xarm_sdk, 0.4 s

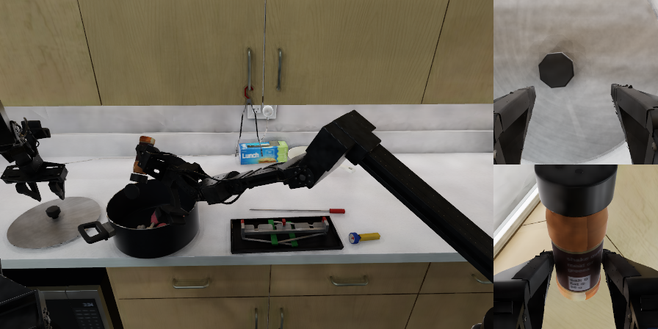R 513 273 259, 65 75 9, -65 49 58, 37. L 555 575 101, 37 0 -93, 3 -100 0, 60. Camera -189 44 591, 88 -3 -47, -3 -100 0
right.set_servo_cartesian([512.6, 273.2, 258.5, 81.5, 53.9, 132.1])
right.set_gripper_position(474)
left.set_servo_cartesian([554.8, 574.9, 101.1, 179.7, -21.6, 1.6])
left.set_gripper_position(757)

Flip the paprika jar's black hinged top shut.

right.set_servo_cartesian([510.5, 274.7, 260.1, 84.4, 21.8, 136.9])
right.set_gripper_position(0)
left.set_servo_cartesian([549.3, 534.3, 146.7, 179.4, -25.9, -5.3])
left.set_gripper_position(765)
